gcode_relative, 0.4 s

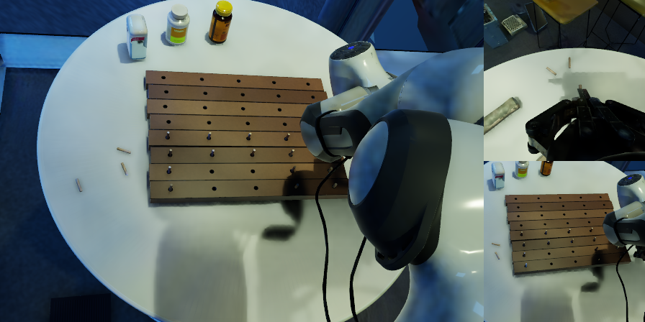R 492 -299 70, -36 -48 -80, -80 60 0, 4. Camera 105 192 850, 48 -22 -85, -6 -98 21

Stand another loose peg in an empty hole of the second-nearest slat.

G91 G1 X6.6 Y44.7 Z5.5 A10.5 B-6.1 C9.4 S0.0
